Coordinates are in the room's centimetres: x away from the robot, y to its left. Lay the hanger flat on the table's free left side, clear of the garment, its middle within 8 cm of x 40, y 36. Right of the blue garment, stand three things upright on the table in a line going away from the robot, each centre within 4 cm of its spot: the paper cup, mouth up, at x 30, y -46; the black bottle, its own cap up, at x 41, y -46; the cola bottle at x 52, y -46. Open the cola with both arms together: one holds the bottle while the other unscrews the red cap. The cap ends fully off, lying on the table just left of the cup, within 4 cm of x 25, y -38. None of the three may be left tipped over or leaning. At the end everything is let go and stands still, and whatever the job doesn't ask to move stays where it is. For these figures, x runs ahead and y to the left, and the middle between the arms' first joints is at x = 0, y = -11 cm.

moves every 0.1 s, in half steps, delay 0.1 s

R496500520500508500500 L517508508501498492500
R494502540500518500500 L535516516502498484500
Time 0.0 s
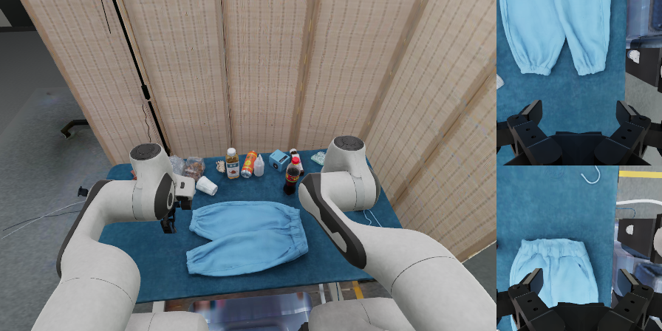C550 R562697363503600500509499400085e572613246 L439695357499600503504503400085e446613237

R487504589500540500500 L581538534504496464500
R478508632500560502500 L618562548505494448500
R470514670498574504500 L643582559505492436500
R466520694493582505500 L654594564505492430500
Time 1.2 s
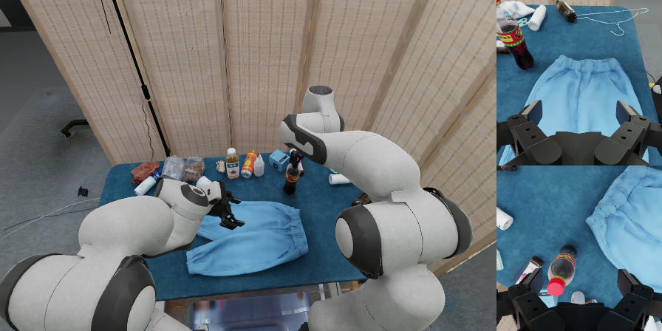C550 R552698423499600502423501437085e567608305 L496719378575564517520503402085e441605278

R486510615494548499500 L644590587510492439500
R490512575494530497500 L615586578507494452500
R494510544494518495500 L588578567506496464500
R496508522494510495500 L551554550504498478500
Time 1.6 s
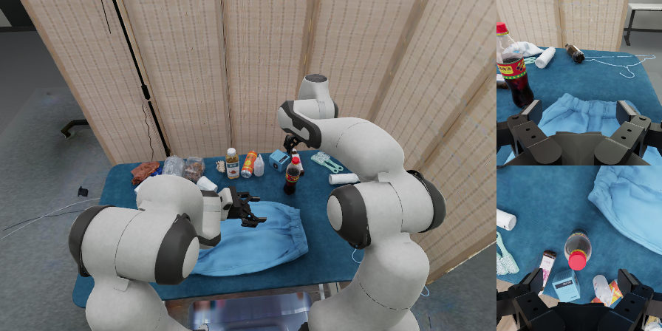C550 R550699438498600502411499455085e567614319 L516728387590538523525500403085e453610299

R499504510494506495500 L527530533503500488500
R500504504494504495500 L512512521503500494500
R502504504494502495500 L505502515
R502506504 L503500508
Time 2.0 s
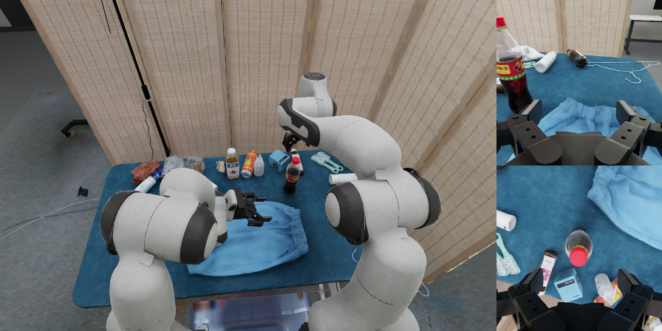C550 R550698440499600501410499457085e567615322 L520733391592533523525499403085e459614309

R500506504 L501502506
R502506504 L502504504
L500506504
L500506502
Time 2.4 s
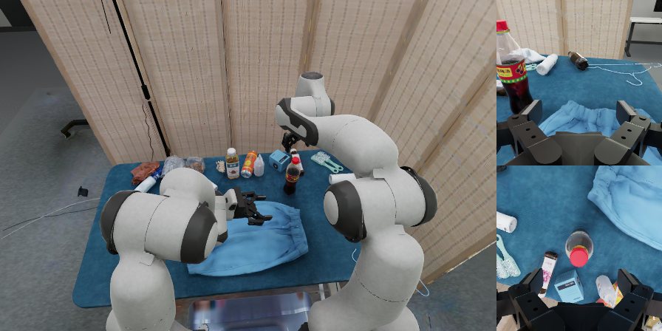C550 R550699440500600499409500458085e566616323 L520732392592531524525500403085e459615309

L502504502
R500496496
R500498496
R498498496
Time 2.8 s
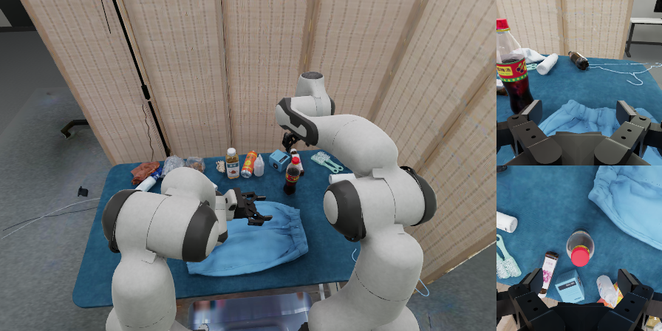C550 R550700441500600499409500458085e566617324 L520733392592531524525500403085e459615310

R500498496
R500498496
R500498496
R500498496
R500498496
R500498496
R500498496
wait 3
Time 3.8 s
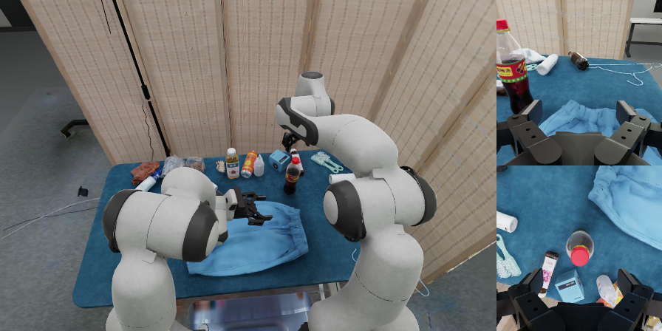C550 R550699440500600499409500458085e566616323 L521733392592531524525500403085e459615310

hold
hold
hold
hold
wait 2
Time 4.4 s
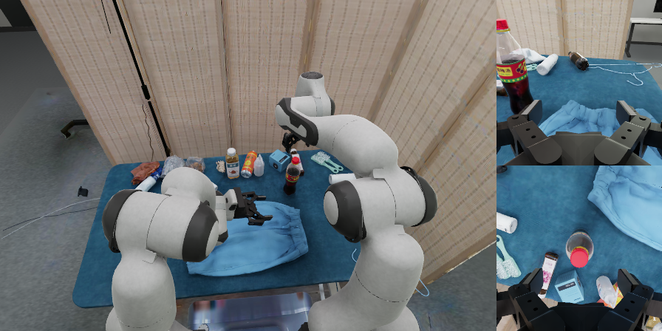C550 R550699440500600499409500458085e566616323 L521733392592531524525500403085e459615310

hold
R500514502502500500475
R500526504502500500475
R501554506502500500479
R501576508502500500488
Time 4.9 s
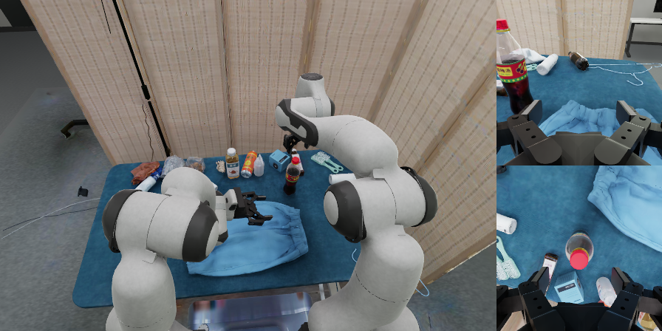C550 R550701439500600499409500458067e566616323 L521733392592531524525500403085e459615310

R501584510
R499586514
R498568516
R496550516
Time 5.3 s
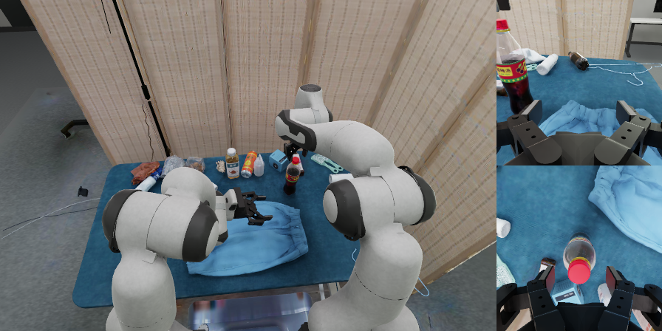C550 R550711439500600499409500458059e567617324 L521733392592531524525500403085e459615310

R498530518
R498516518
R498510518504500500460
R498508516504500500460
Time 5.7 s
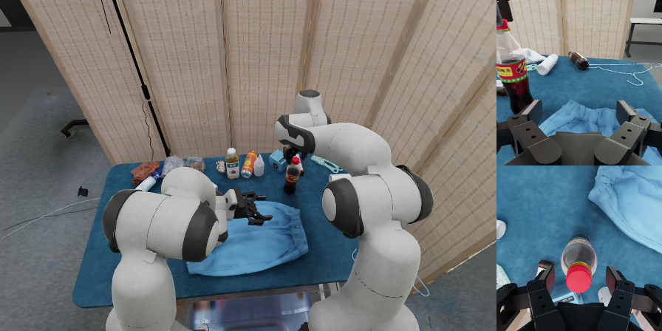C550 R550715439500600498409499458058e567618326 L521733392592531524525500403085e459615310

R498508516502500500460
R499508512502500500460
R499508510500500500464
R499506510500500500471
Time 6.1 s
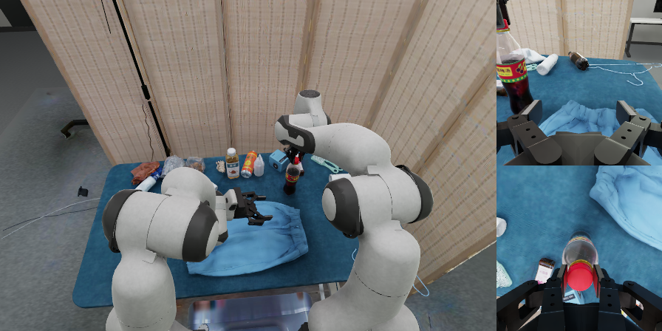C550 R550716440500600500409500458029e567618326 L521733392592531524525500403085e459615310

R499506508500500500471
R499506508500500500471
R499506508
R499506506
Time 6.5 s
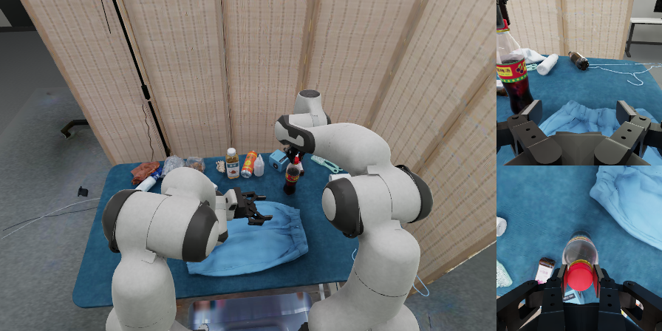C550 R550716440500600500409500458029e567618326 L521733392592531524525500403085e459615310

R499506506
R500506504
R500494504
R500482502
R517458488
R535434471
R570434443 L517502508
R599436416 L537504516
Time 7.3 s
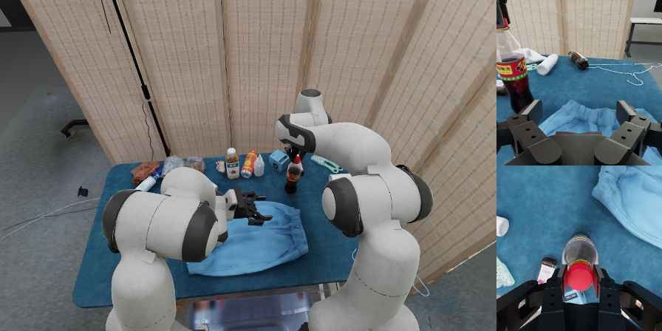C550 R553715440500600500409500458029e567618325 L521733392592531524525500403085e459615310

R620448392 L580508538
R628458374 L620512561
R616470373 L657522580
R599478379503500506490 L675534592
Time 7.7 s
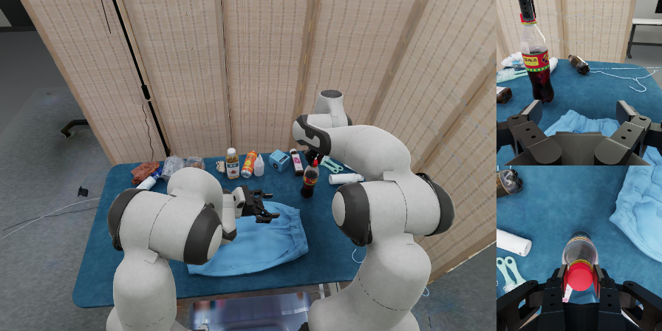C550 R571711430503600498409502458029e570613317 L531731395592531525526500403085e462616311

R560488408505500507490 L677544597
R527498432505500507490 L673550600
R501494456505498507490 L638548589
R487488471505498507490 L605544577
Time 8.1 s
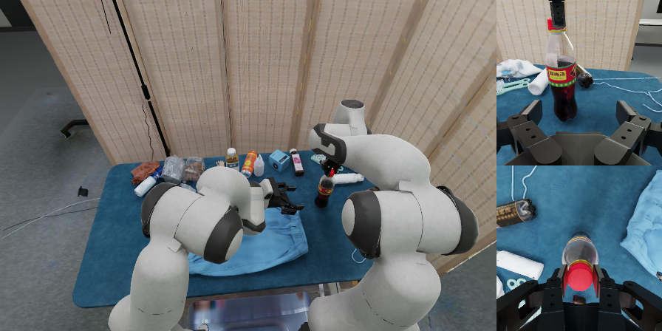C550 R584713420503600498409502458029e572610309 L555732404592531524525499403085e472623316

R486478478505500507490 L562538559
R486472482505500507490 L532532543
R488470483505500507490 L515526532
R488470483503500506490 L510522523
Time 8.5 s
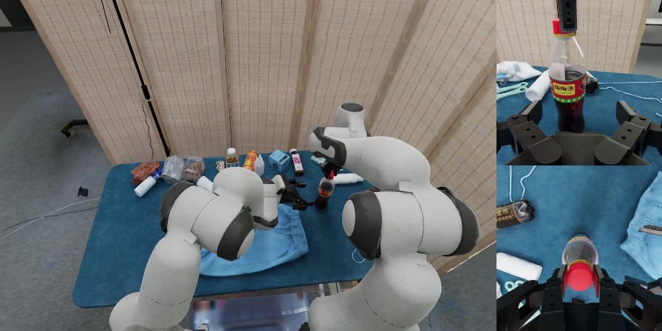C550 R583715419503600498409502458029e572609308 L565735410592531523525499403085e478629321

R490472483504500504490 L508518519
R493480485 L508518519
R497488490 L508518517
R501498494 L505514513
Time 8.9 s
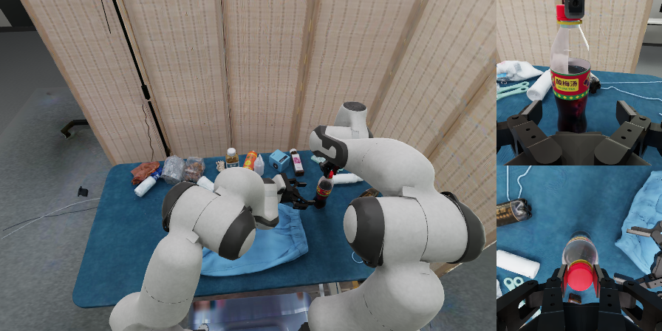C550 R582711417501600500409501458029e571608305 L565736411592531524525499403085e478631322

R504504498 L503510508
R504506502
R502504504
R499502506 L500494496
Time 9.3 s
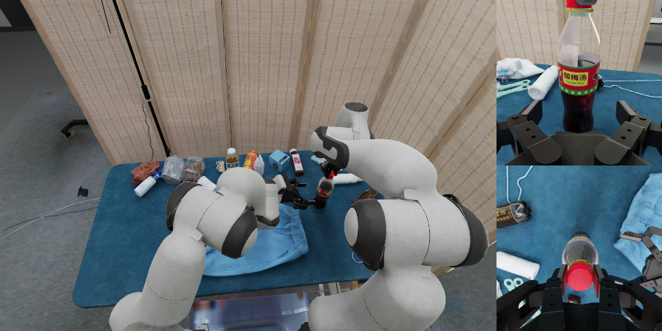C550 R582711416501600500409501458029e571608303 L566738413592531524526499403085e479633323

R499502506 L498494496
R499502506 L499494494
R499502506 L499494494
R499502506 L499494494
R499500506 L499494494
R501498506 L499494494
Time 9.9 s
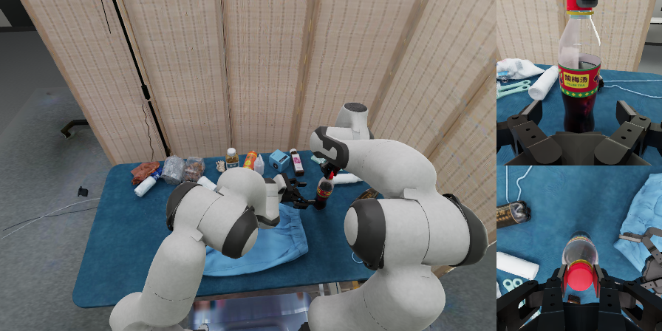C550 R582711416501600500409500458029e571608304 L566738413592531524525500403085e480633323

R500498504 L498494496
L496496496
L496496496
L496498496
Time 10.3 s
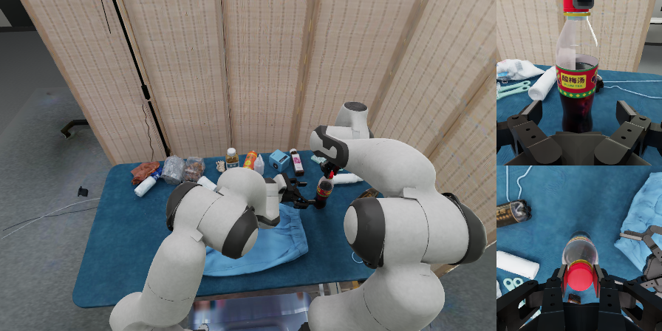C550 R582711417500600500409500458029e571608304 L566737413592531524525500403085e480633323

L497500494
L498500496
hold
hold
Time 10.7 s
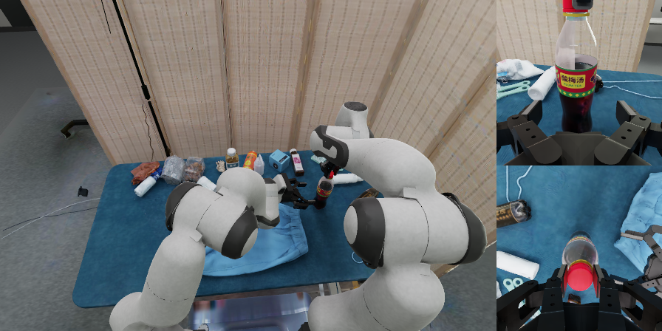C550 R582711417500600500409500458029e571608304 L566737413592531524525499403085e479632323

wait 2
R500504500 L506502503
R500508498 L514504503
R502514496 L533512509
R502520496 L551518515
R502524496 L570526523
R502526496 L581538532
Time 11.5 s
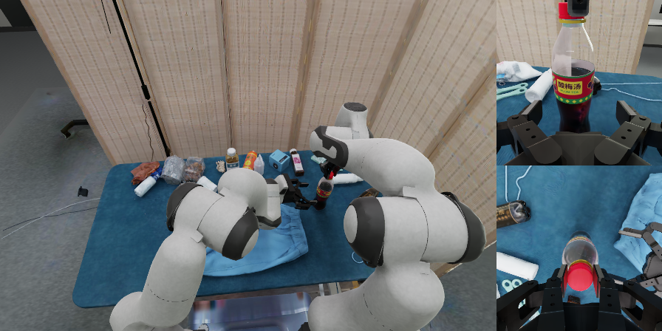C550 R582712416500600499409500458029e571608305 L569736412592530524525499403085e480633323

R502524498 L584546539
R502520500 L584550541
R504516500 L570546539
R504512500 L554540538
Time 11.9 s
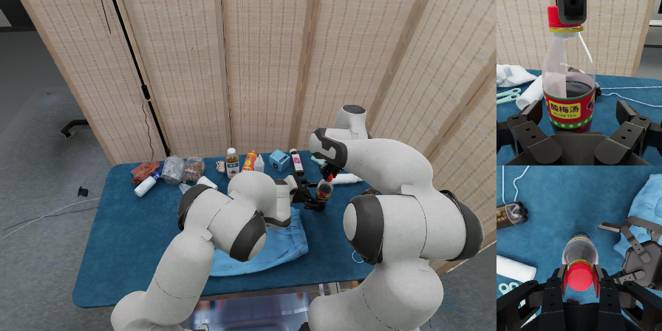C550 R582715416500600498409499458029e572609306 L579739413593530523524500403085e485638325

R502510500 L537532534500496502460
R504508500 L525524529500496502460
R504506500 L518520524500496504460
R502506500 L516518518500498504460
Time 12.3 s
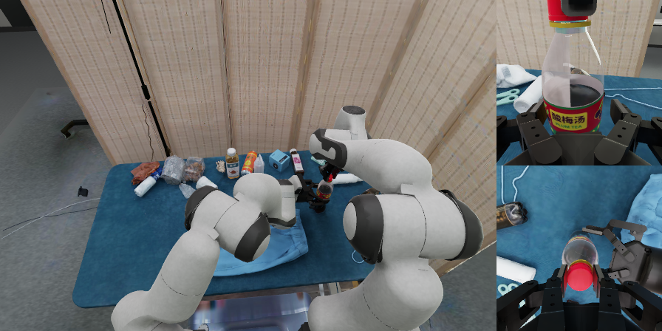C550 R582715416500600497409499458029e572609307 L582741416592530524525500403067e487642326

R500506502 L519520510498500502460
R500506500 L521520506498500502460
R498506500 L519520506498500502460
R498506498 L520520504498500502460
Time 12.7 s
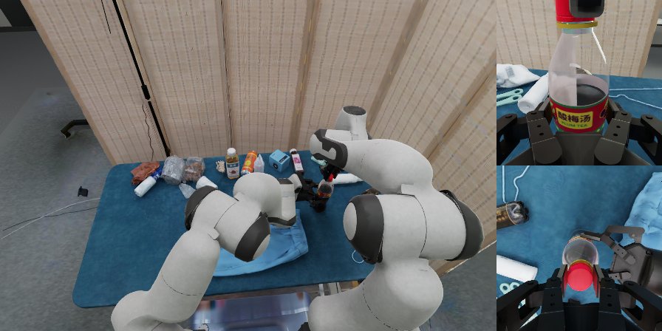C550 R583715416500600499409500458029e572609306 L582741417592530525526500403058e487642326

R498506498 L518520504
R498504498 L518520504
R498504498 L518520504
R498504498 L518520504
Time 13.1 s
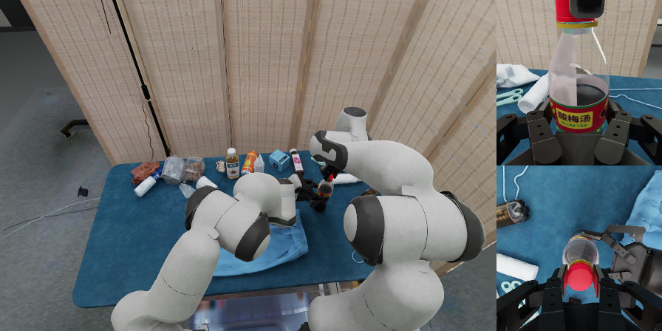C550 R583716416500600500409501458029e572608306 L582741417592530525526500403058e487642326

R498504498498478500490 L518520504
R498504498498456500490 L518520502
R498504498498414500490 L516520502
R498504498498382500490 L516520502
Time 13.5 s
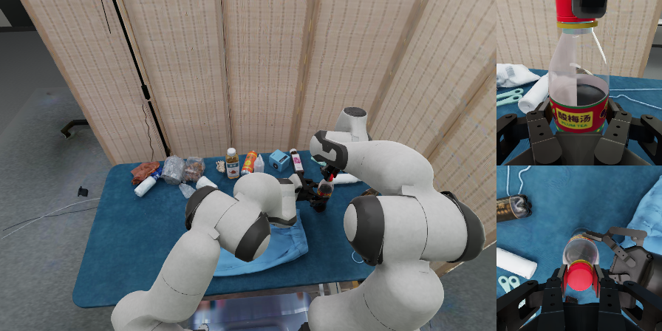C550 R583716417501600501415501448029e572608306 L583741418592530525526500403058e487642326

R498504498496362500490 L516520502
R498504498496354500490 L516520502
R498504498496350500490 L516520502
R496504498494350499490 L516520502
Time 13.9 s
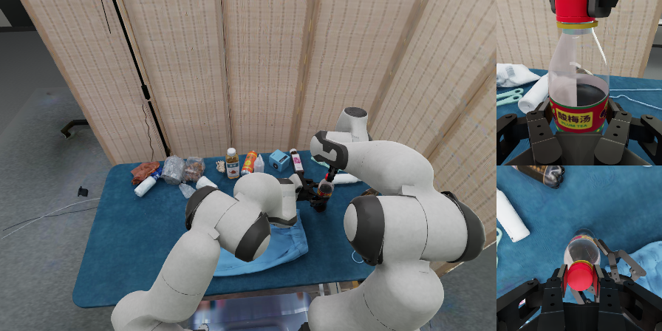C550 R583715417501600502466502406029e572608306 L583741418592530525526500404058e487643327

R494504497494350499490 L514520501
R492504497494350499490 L514520501
R492506497492350499490 L514520501
R492510495492350499490 L514520501
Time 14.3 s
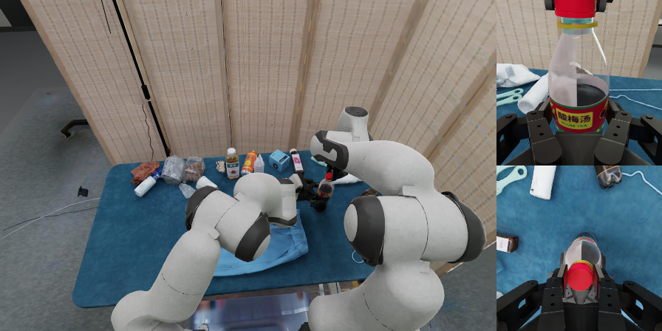C550 R584714418500600504542503409029e572608305 L583741418592530525526500404058e488643327

R492514495490350499490 L514520501
R491516493490350499490 L514520501
R493516493490372499490 L514520501
R493516491490394499490 L514520501
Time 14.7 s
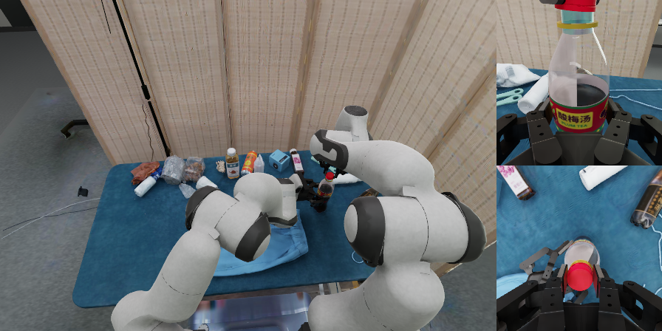C550 R583714419500600504593501463029e572608305 L583741418592530525526500404058e488643327

R495510491490434499490 L514520501
R495504491490464501490 L514520501
R497488492490482501490 L514520501
R497472492490490501490 L514520501
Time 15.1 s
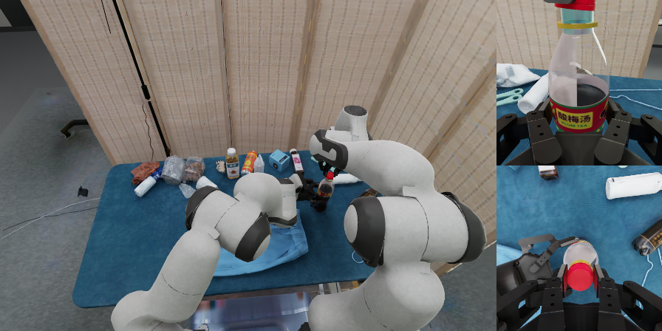C550 R582713419500600504600500496029e572608305 L583741418592530525526500404058e488643327

R497466490490494501490 L514520501
R497462492490496501490 L514520501
R497470492492498501490 L512520501
R501478492492498501490 L510520501
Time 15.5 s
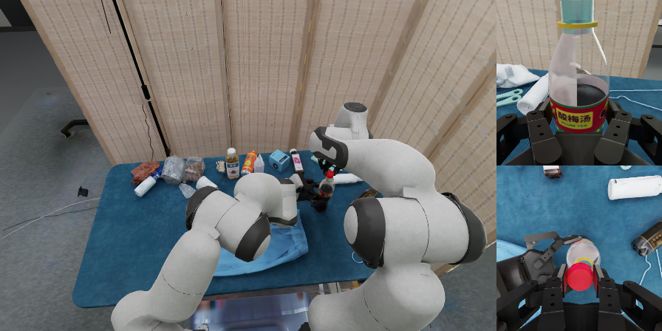C550 R581711419500600503600500499029e571608304 L584741418592530525526500403058e488643327

R507486491492500501490 L506520501
R509490489492500501490 L504520502
R509490491492500501490 L504520502
R509490491492500501490 L502520502
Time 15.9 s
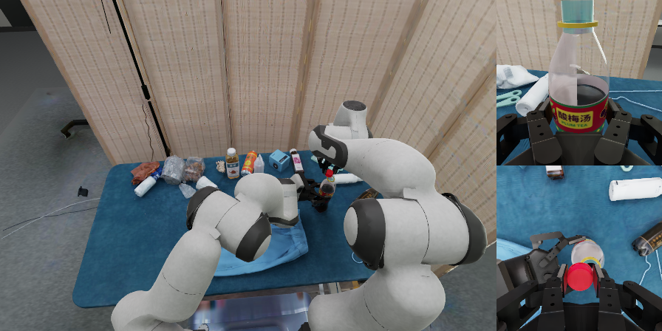C550 R581709419500600503600500500029e571608304 L584741418592530525526500403058e488643327

R509492493492500501490 L500520502
R507494495 L500520502
R504498498 L500520502
L500520502
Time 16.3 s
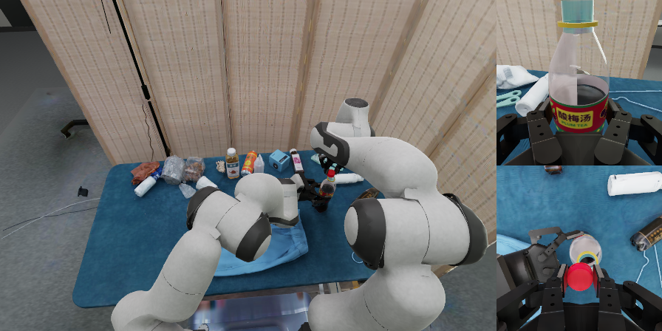C550 R582708418500600500600500500029e571608304 L585741418592530525526500403058e488643327

R498504502 L500520502
R498506504 L500520502
R498506504 L500520502
R500504504 L500520502
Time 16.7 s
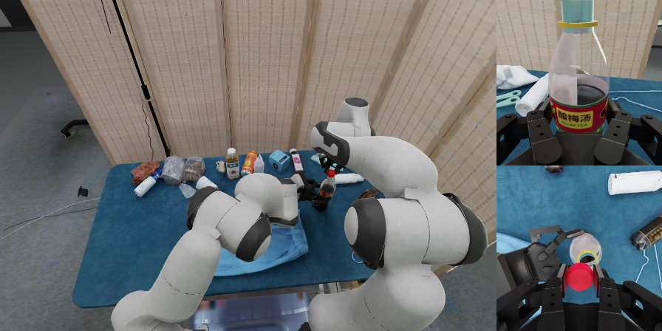C550 R582708418500600499600500500029e571608304 L585741418592530525526500403058e488643327

R502502504 L500520502
L500520502
L500520502
L500520502
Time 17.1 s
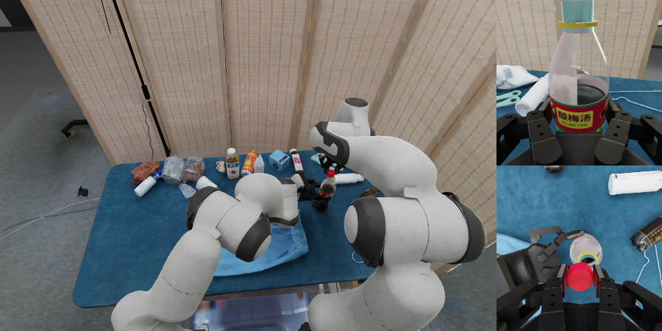C550 R582708418500600499600500500029e572608305 L585741418592530525526500403058e488644327

L500520502
L500520502
R498500482 L500520502
R496500463496500500490 L498520502
R491508415490500501490 L498520502
R485512370484500500490 L498520502
R481528335482500500490 L498520502
